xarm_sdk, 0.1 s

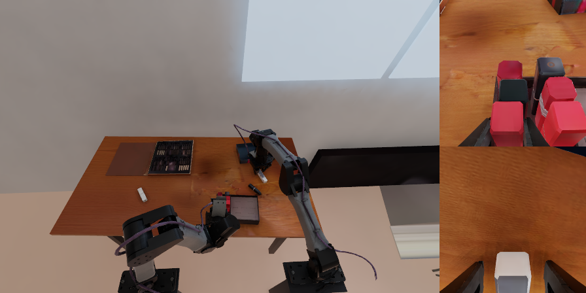R 468 -186 16, -12 -4 -99, 35 -94 -1, 40. L 260 39 71, 91 -9 -41, -10 -99 0, 19. Camera -116 54 884, 66 -3 -75, -5 -100 0
right.set_servo_cartesian([467.9, -186.0, 16.4, -179.6, 7.1, 20.3])
right.set_gripper_position(382)
left.set_servo_cartesian([259.7, 39.4, 70.5, 179.5, -65.8, -5.5])
left.set_gripper_position(180)

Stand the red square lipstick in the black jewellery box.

right.set_servo_cartesian([467.7, -186.1, 16.6, -179.6, 7.1, 20.3])
right.set_gripper_position(384)
left.set_servo_cartesian([260.8, 38.4, 70.6, 178.6, -65.9, -4.5])
left.set_gripper_position(0)
